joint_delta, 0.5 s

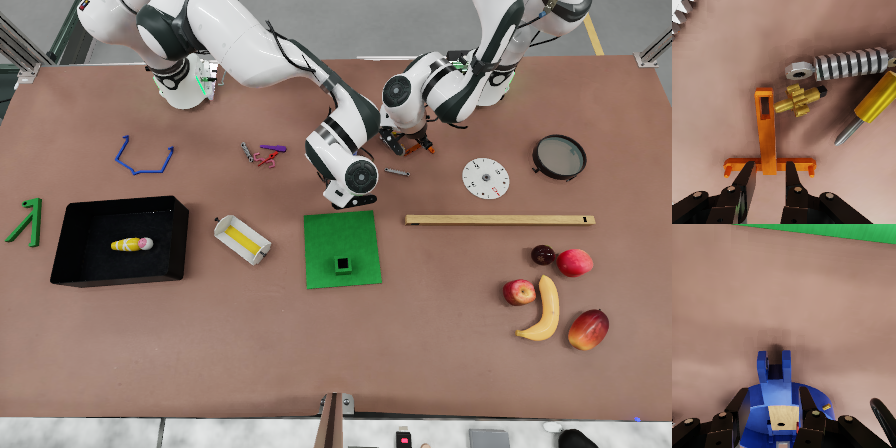R joints 51 55 -1 -67 21 97 32, 333 33 57, -50 -10 -86, 21 -98 0, 45. L joints -46 11 -6 -147 7 130 2, 205 291 39, -24 39 -89, -86 -51 1, 28. Camera 819 26 939, -33 -2 -94, 0 100 -2

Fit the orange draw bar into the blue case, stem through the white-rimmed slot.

R500500500500500500500501 L500523506490511537490499
